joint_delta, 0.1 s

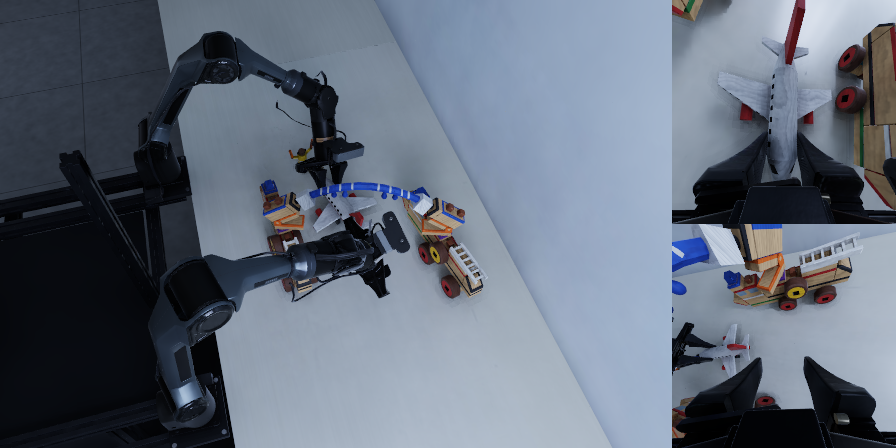R joints 19 102 -69 22 32 -3, 409 -129 153, 44 34 -83, 15 -94 -31, 55. L joints -4 127 -79 -44 58 93, 383 149 47, -6 -56 -82, -92 -28 26, 36. Camera 180 -662 1129, 15 54 -83, 97 -26 0

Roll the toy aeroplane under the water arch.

R500500500500500500501 L501498514507487500487
